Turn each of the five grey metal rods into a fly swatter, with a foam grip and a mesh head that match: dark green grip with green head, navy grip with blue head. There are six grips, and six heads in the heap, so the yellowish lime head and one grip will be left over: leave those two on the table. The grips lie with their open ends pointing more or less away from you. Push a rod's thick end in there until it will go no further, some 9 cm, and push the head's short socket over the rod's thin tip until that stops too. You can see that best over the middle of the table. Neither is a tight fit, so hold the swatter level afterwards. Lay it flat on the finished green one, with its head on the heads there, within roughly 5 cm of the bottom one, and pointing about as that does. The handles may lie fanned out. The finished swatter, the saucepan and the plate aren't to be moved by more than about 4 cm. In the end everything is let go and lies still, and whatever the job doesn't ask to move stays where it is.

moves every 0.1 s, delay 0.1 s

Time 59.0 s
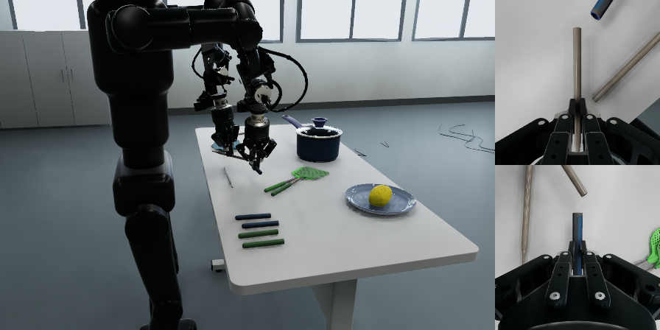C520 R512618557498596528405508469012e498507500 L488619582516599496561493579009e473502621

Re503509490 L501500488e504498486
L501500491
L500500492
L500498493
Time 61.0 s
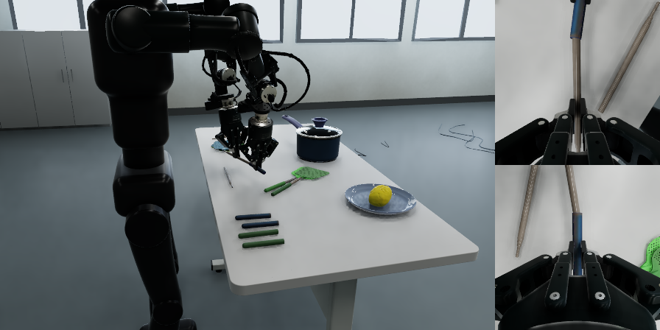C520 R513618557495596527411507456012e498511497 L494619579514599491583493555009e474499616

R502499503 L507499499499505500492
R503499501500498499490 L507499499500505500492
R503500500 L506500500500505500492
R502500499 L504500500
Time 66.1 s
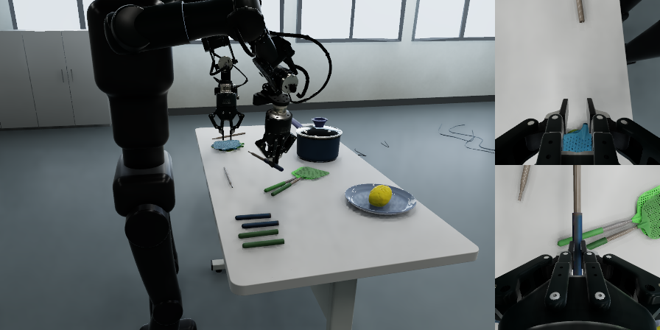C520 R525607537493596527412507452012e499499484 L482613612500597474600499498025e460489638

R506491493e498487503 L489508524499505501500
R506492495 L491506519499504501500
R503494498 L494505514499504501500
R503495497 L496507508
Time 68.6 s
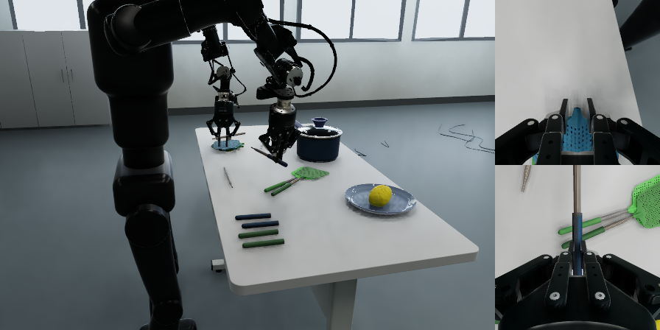C520 R527602533494596527412508453012e498493486 L478623621497596473600500490025e460498641

L500506500
L499505500
L500505500
L500506500
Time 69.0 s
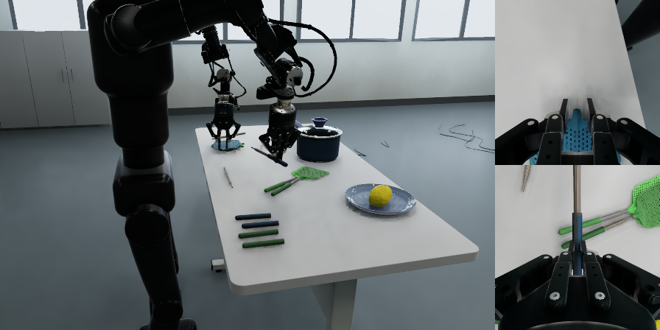C520 R527602533494596527412508453012e498493486 L478625621497596473600500490025e461500641

L500506501
L499506502
L499503504
L499501506
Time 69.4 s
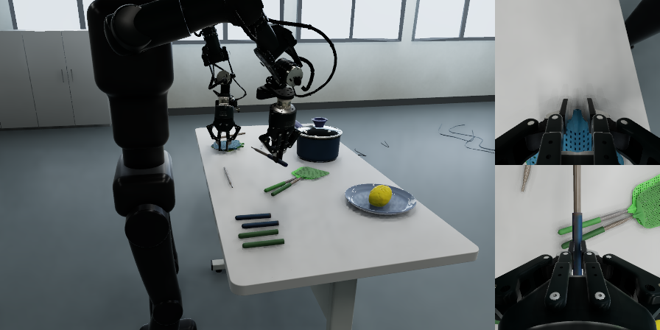C520 R527602533494596527412508453012e498493486 L478627622497596472599500490025e461502641

L500500506
L499501507
L498500508
L498500507
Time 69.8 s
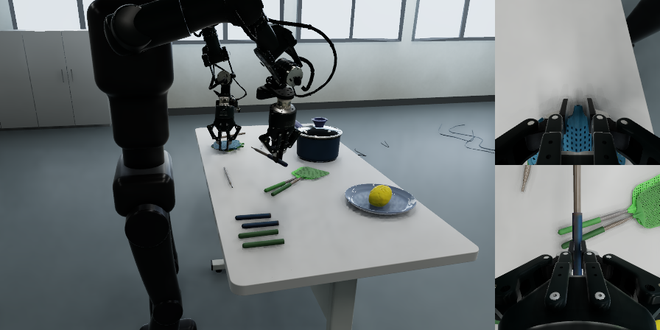C520 R527602533494596527412508453012e498493486 L478627624497596472599500490025e461502641

L498500504501500500474
L498500502500500500474
L499500501500500500487
L500500501500500500492
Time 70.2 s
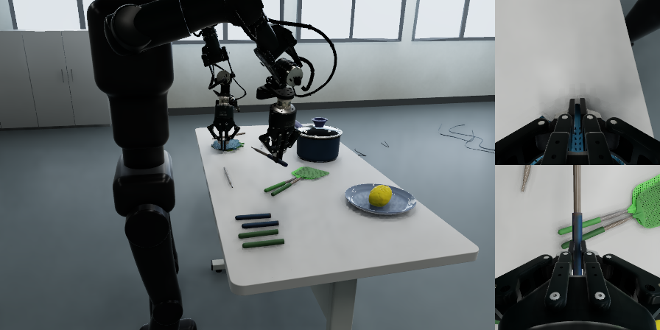C520 R527602533494596527412508453012e498493486 L478627624497596472599500489009e460502642

L499500502501500500492
L499500501500500500492
hold
hold
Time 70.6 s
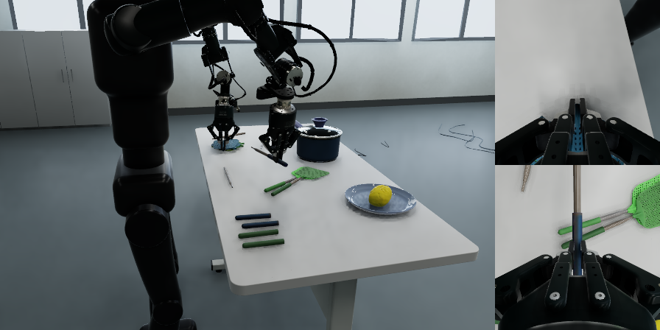C520 R527602533494596527412508453012e498493486 L477627625497596472599500489008e460502642

hold
hold
L500489500
L500478500
L503472498500499499492
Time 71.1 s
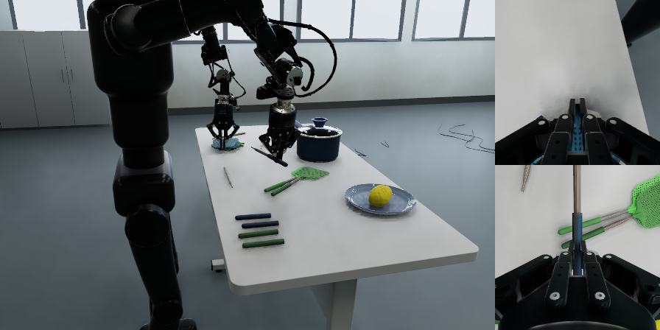C520 R527602533494596527412508453012e498493486 L477623625497596472599500489008e459499642

L504471496499498499492
L509477483494494498492
L514483472490491496492
L508491479493495497492
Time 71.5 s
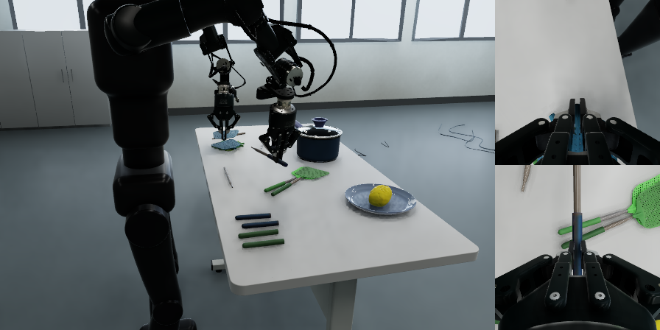C520 R527602533494596527412508453012e498493486 L479615620501594467600498496008e457492644

L508495479493494497492
L512495470490491496492
L508497475492493498492
L508497475492492498492
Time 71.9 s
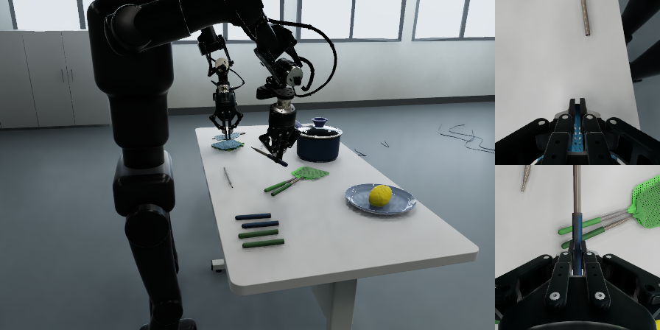C520 R527602533494596527412508453012e498493486 L484612609509589456599493507008e455494645

L512496469489490496492e495511507
L507497476491493498492e495510507
L507498476492493498492
L511496469490490497492
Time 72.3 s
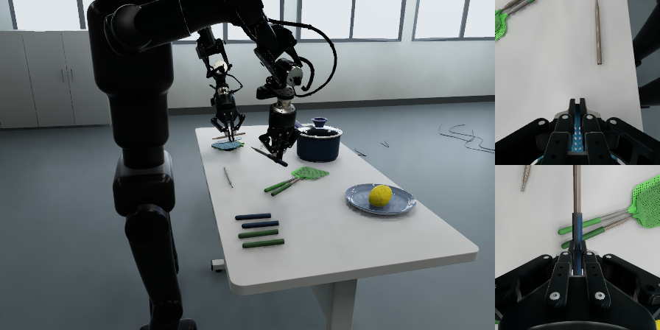C520 R527602533494596527412508453012e498493486 L488610600518583448598491519008e454497647

L506497474491493498492
L506498474491494498492
L511496469490491497492
L506497473492493498492
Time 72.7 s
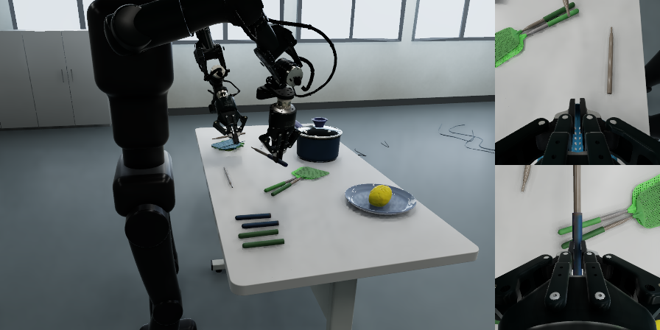C520 R527602533494596527412508453012e498493486 L493609590529575440594489532008e454501647

L504498477493494498492
L507498478492494498492
L505498478492495499492
L505499483495495498492
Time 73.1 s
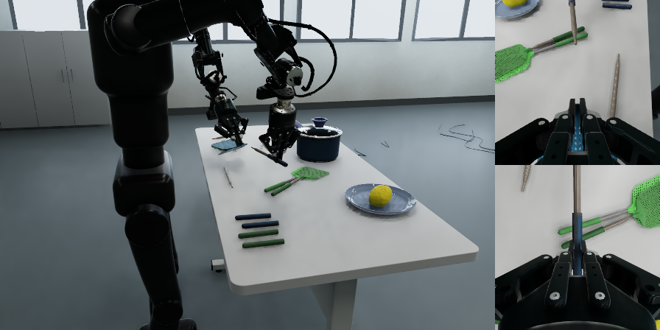C520 R527602533494596527412508453012e498493486 L497607580538566435590491543008e455506647

L503499489497497499492
L501500490
L503500491498499500492
L503501491e500507499
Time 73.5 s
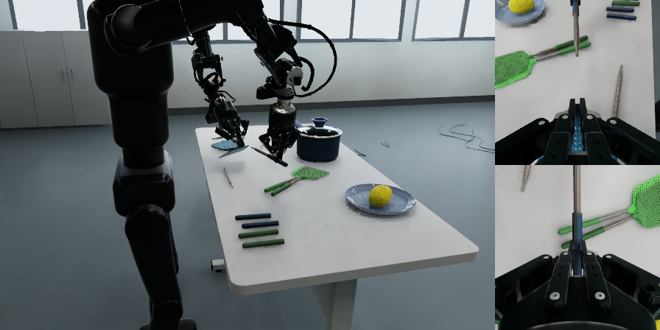C520 R527602533494596527412508453012e498493486 L498607576540564434588491546008e456509646

L503501492
L503501493
L504501493499499499492
L503501494
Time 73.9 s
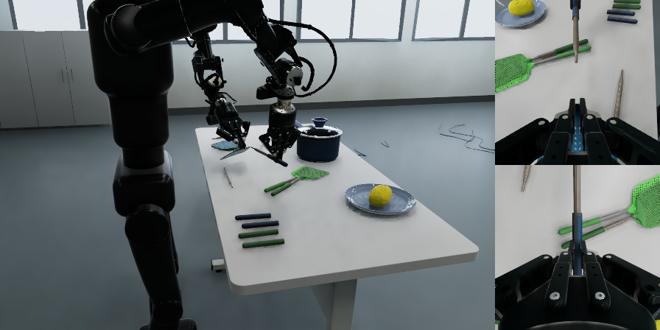C520 R527602533494596527412508453012e498493486 L500607573541563434588491547008e457510646

L501500496
L501499498
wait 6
L507496492498500499492
L514491484495501498492
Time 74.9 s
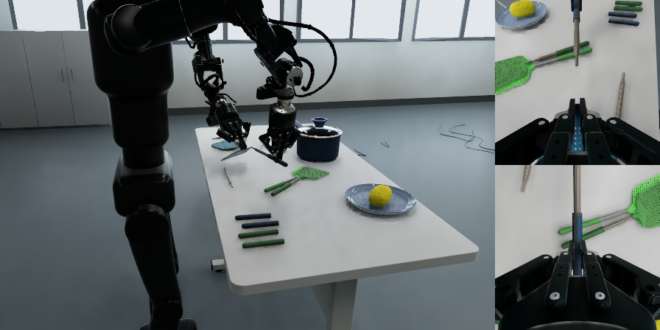C520 R527602533494596527412508453012e498493486 L500607572542562434588491547008e457511645

L512491484496501498492
L508495488
L506497489
L506497489
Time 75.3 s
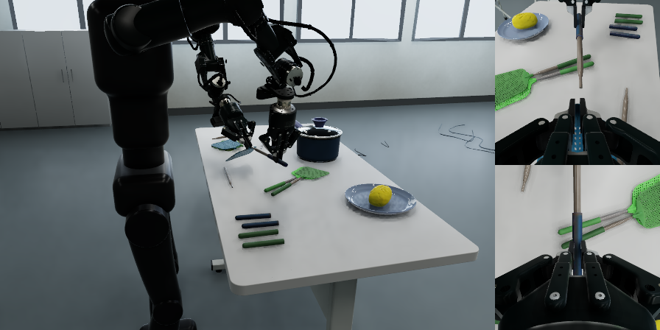C520 R527602533494596527412508453012e498493486 L505604565543558431588491547008e459512643

L503498492
L502499493
L500499493
L499498493
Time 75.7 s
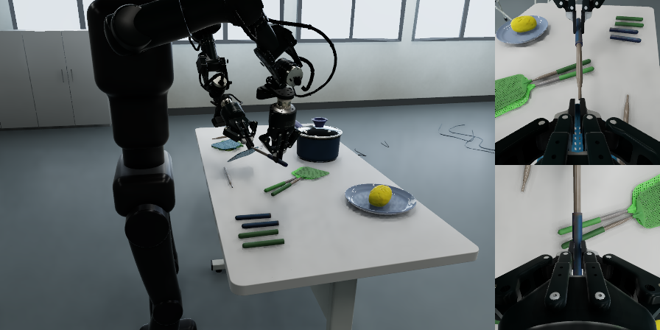C520 R527602533494596527412508453012e498493486 L506603562543558431588491547008e461512641

L499499494
L499499495
L503499498
L508499500
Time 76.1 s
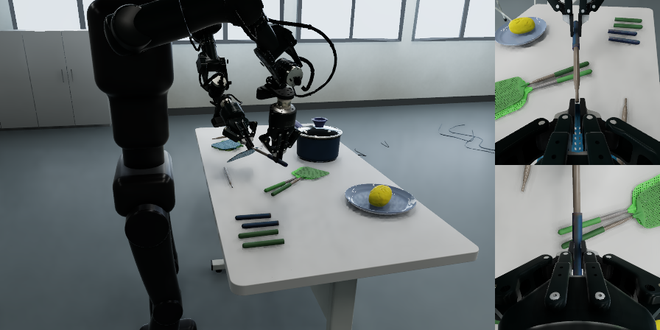C520 R527602533494596527412508453012e498493486 L506603561543558431588492547008e462512640

L505499499
L500498497
L499497496
L500497497
